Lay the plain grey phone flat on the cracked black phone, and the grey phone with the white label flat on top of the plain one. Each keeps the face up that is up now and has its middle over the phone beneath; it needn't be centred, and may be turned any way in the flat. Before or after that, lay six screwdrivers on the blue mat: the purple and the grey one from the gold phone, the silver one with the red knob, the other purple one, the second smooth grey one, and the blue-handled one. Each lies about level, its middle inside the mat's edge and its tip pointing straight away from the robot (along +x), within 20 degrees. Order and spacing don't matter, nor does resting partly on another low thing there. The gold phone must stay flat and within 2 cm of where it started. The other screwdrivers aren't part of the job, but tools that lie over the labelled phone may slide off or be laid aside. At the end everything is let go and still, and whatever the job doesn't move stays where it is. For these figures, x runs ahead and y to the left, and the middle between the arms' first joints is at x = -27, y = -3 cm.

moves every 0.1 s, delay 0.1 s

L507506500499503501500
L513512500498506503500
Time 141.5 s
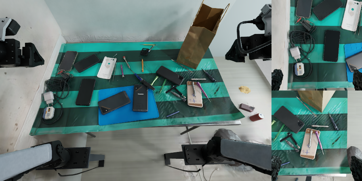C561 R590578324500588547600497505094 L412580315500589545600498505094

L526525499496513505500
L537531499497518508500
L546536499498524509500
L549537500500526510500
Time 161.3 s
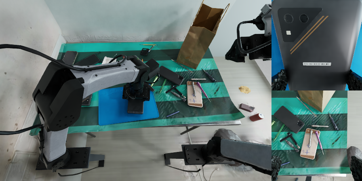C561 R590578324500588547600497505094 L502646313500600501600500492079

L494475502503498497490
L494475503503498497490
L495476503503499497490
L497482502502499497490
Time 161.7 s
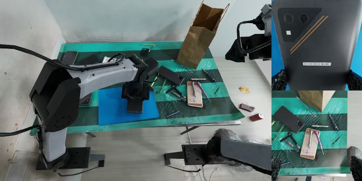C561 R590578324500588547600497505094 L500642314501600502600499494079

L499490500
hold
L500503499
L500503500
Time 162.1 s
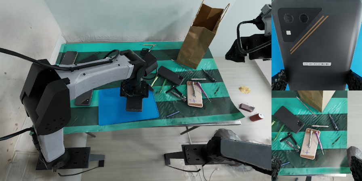C561 R590578324500588547600497505094 L500639314502600503600498494079

L501503500
L501502500
L501502501
L501502501
L501501501
L501501501
L501502501
L492498503
L484494505
L464486510502500500490
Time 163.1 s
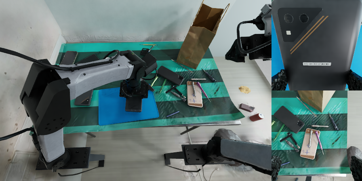C561 R590578324500588547600497505094 L497641313501600502600499494079

L449475515503499499490
L435471518504500499490
L428473520504501499490
L422486517503503501490
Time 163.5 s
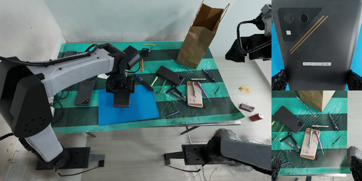C561 R590578324500588547600497505094 L478634320503600505600497498079

L421496514501504502490
L422502515501505502490
L425503518503506501490
L434506518503506501490
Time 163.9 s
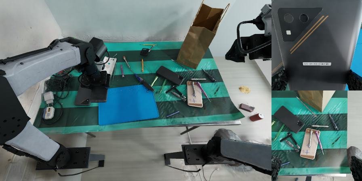C561 R590578324500588547600497505094 L450635323500600502600500502079

L442509518504507501490
L463516515503507500490
L478522510501507500490
L492524507500506501490
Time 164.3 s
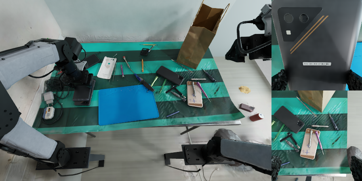C561 R590578324500588547600497505094 L433638325500600502600500500079

L498526505499504501490
L501524505498502501490
L501521505
L501517505
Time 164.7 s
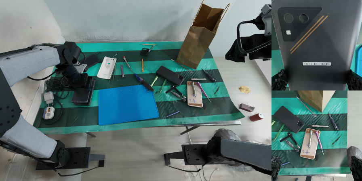C561 R590578324500588547600497505094 L432643325500600500600500497079

L501516504499501501490
L501513504
L501512504
L501510504
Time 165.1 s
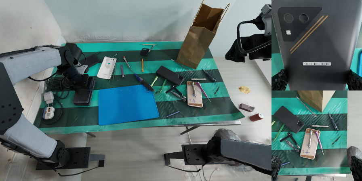C561 R590578324500588547600497505094 L432645325500600500600500497079

L501509505
L501509504
L501509505
L501508504
L500504504
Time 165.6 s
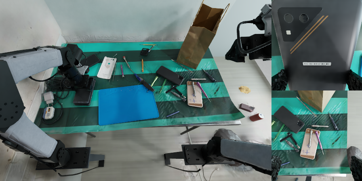C561 R590578324500588547600497505094 L432647325500600498600500497079

L500500503
L500499502
hold
hold
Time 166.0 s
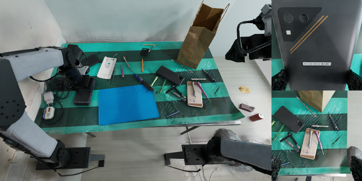C561 R590578324500588547600497505094 L432647326500600499600500497079

L500499501501500500516
L500499501501500500516
L500499501500500500514
hold
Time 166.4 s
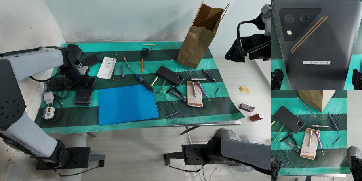C561 R590578324500588547600497505094 L432647326500600499600500497093

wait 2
L500489502504500500500
L500479503508500499500
L502461508514500498500
L505443512521500498500
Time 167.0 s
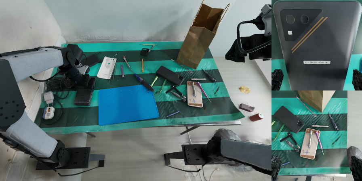C561 R590578324500588547600497505094 L433644327500600503600500497093

L521447522520497497500
L536458531516495497500
L553481541507491497500
L560500543500488497500
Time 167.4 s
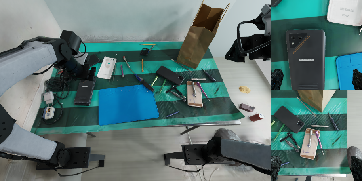C561 R590578324500588547600497505094 L443628337503597524600498495093

L562517543494485497460
L560523538491483498460
L556519535491482498460
L553516533492483499472
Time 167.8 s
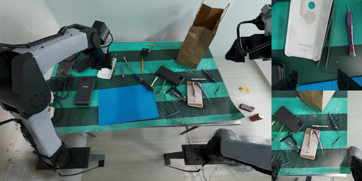C561 R590578324500588547600497505094 L467634355505597522600494504044

L540513522491485500482
L528513512491487501495
L512513500490489502500
L504511495490491503500
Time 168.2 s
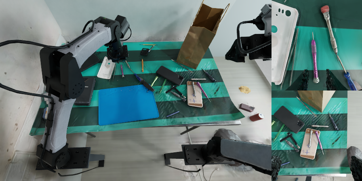C561 R590578324500588547600497505094 L481636366506597521599491513026

L498510490491494503500
L496509489493495503500
L495510486493497503500
L496509489494497502500
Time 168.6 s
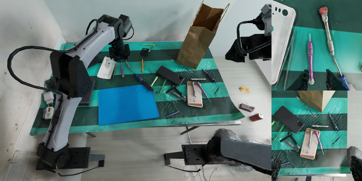C561 R590578324500588547600497505094 L482636366505598519598492517026

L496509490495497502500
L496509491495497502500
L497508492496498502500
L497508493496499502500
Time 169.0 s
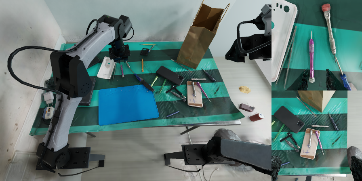C561 R590578324500588547600497505094 L481636365504599517598493519026

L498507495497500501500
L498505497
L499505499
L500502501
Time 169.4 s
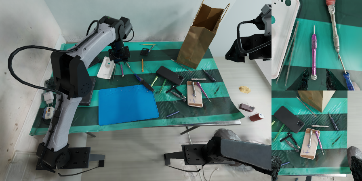C561 R590578324500588547600497505094 L481638364503599514598494519026

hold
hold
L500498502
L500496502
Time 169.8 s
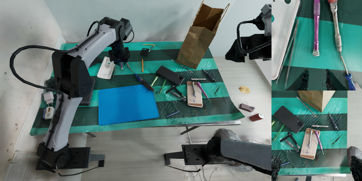C561 R590578324500588547600497505094 L481639363502599513598495519026

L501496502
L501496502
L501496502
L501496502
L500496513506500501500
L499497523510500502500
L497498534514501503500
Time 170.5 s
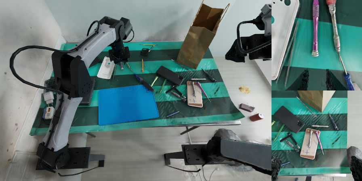C561 R590578324500588547600497505094 L481638365503599516598494519026

L496502542517501505500
L498502541516501504500
L498500537515501503500
L498498528512501502500
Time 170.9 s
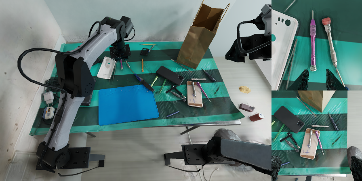C561 R590578324500588547600497505094 L481639372499597525598496517026

L497497521509500502500
L497497517508499501500
L497498515507499501500
L497499514506499501500
